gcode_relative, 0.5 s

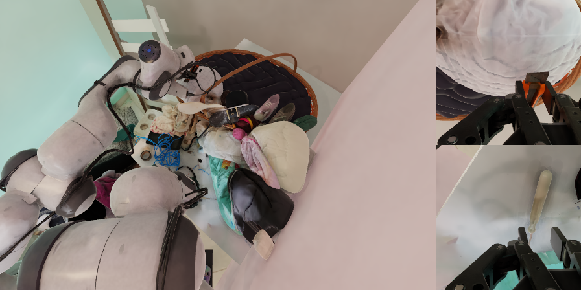R 294 -288 42, -2 -38 -92, 100 -4 -1, 32. L 780 -241 292, 53 -19 -82, 34 94 0, 26. Camera 96 -374 975, 44 0 -90, -1 -100 0

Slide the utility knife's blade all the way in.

T1 G91 G1 X0.5 Y0.5 Z0.0 A0.2 B0.0 C0.2 S32.0
T2 G91 G1 X0.2 Y0.2 Z-7.5 A0.0 B0.0 C0.0 S0.3
